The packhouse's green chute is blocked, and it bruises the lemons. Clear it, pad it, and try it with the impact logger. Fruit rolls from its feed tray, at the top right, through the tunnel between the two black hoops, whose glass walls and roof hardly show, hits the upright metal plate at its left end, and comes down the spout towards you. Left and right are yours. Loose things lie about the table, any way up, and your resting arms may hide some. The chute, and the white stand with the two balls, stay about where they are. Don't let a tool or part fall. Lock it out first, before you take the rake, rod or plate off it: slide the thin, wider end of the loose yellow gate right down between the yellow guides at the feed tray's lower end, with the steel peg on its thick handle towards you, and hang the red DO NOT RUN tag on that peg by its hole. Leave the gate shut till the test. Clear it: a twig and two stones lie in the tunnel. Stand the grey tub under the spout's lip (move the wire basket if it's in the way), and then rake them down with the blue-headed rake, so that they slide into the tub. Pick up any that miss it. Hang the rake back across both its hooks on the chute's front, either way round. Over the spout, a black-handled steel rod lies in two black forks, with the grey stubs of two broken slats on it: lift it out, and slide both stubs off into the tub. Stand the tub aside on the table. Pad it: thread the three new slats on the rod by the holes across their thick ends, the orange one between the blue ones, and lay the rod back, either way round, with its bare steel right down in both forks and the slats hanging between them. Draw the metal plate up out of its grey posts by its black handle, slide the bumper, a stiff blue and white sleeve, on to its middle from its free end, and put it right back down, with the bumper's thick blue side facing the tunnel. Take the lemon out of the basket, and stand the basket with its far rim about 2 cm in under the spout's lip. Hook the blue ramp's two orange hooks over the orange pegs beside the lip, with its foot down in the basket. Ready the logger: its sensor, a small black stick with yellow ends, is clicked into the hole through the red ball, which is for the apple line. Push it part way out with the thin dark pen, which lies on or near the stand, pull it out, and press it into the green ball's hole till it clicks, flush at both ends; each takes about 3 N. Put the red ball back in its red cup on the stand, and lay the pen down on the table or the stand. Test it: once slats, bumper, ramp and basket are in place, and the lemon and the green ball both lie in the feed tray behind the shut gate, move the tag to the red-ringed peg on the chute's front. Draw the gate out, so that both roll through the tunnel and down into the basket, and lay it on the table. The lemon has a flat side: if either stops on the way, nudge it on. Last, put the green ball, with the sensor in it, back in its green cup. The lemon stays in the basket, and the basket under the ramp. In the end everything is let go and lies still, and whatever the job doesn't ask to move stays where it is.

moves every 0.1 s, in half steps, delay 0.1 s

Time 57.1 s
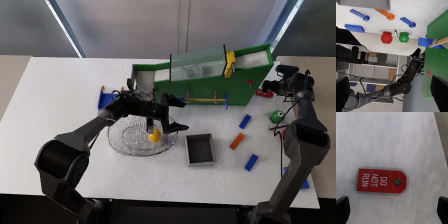C563 R619703384510589544597501476099 L510667332590544499495510599095

R490556527
R487554525
R491540521
R493530518
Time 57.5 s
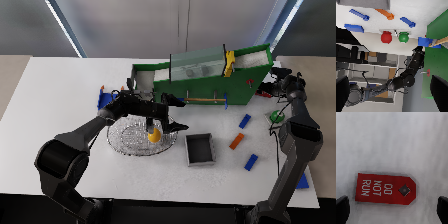C563 R616711387509590543597501478099 L510667332590544499495510599095

R497522514
R501514510
R502512508
R504512508
